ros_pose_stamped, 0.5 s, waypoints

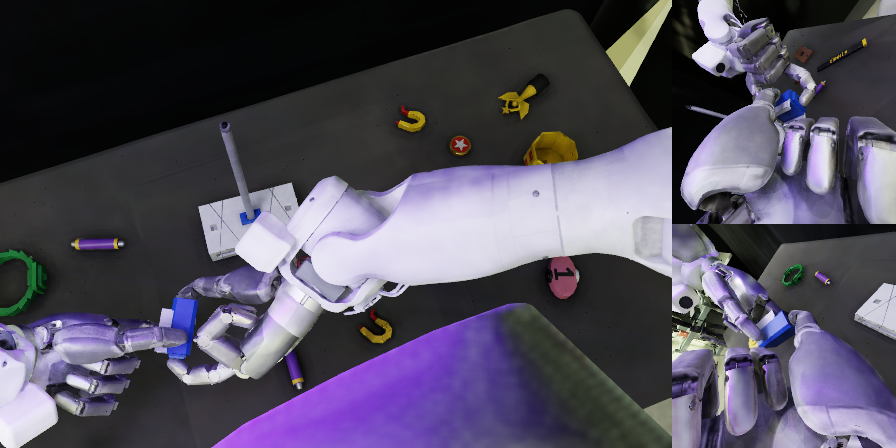R 383 131 143, 47 83 -30, 88 -46 11, 54, tips -35 -64 204, -33 -129 202, -14 -76 99, 6 -79 90, 22 -88 79. L 368 143 134, -43 -87 -23, 21 15 -97, 50, tips -50 67 198, -46 126 199, -18 73 100, 1 74 93, 22 80 85. Camera 187 29 789, 35 -14 -93, -37 -93 0
right_pose: {position: {x: 0.3834, y: 0.1314, z: 0.1430}, orientation: {x: -0.671, y: -0.447, z: -0.528, w: 0.268}}
right_gripper: {position: 0.0544}
right_thumb: {thumb_x: -0.0351, thumb_y: -0.0637, thumb_z: 0.2038}
right_index: {index_x: -0.0326, index_y: -0.1294, index_z: 0.2018}
right_middle: {middle_x: -0.0136, middle_y: -0.0763, middle_z: 0.0995}
right_ring: {ring_x: 0.0059, ring_y: -0.0790, ring_z: 0.0902}
right_little: {little_x: 0.0222, little_y: -0.0878, little_z: 0.0792}
left_pose: {position: {x: 0.3681, y: 0.1429, z: 0.1343}, orientation: {x: -0.223, y: -0.751, z: 0.613, w: 0.102}}
left_gripper: {position: 0.0500}
left_thumb: {thumb_x: -0.0500, thumb_y: 0.0674, thumb_z: 0.1983}
left_index: {index_x: -0.0459, index_y: 0.1262, index_z: 0.1989}
left_middle: {middle_x: -0.0183, middle_y: 0.0733, middle_z: 0.0999}
left_ring: {ring_x: 0.0010, ring_y: 0.0741, ring_z: 0.0931}
left_little: {little_x: 0.0216, little_y: 0.0803, little_z: 0.0853}

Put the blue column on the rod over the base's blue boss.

right_pose: {position: {x: 0.3834, y: 0.1314, z: 0.1430}, orientation: {x: -0.670, y: -0.448, z: -0.528, w: 0.267}}
right_gripper: {position: 0.0122}
right_thumb: {thumb_x: -0.0351, thumb_y: -0.0633, thumb_z: 0.2038}
right_index: {index_x: -0.0324, index_y: -0.1291, index_z: 0.2018}
left_pose: {position: {x: 0.3670, y: 0.1410, z: 0.1330}, orientation: {x: -0.222, y: -0.751, z: 0.613, w: 0.102}}
left_gripper: {position: 0.0000}
left_thumb: {thumb_x: -0.0479, thumb_y: 0.0718, thumb_z: 0.1976}
left_index: {index_x: -0.0443, index_y: 0.1221, index_z: 0.1982}
left_ring: {ring_x: 0.0011, ring_y: 0.0741, ring_z: 0.0931}
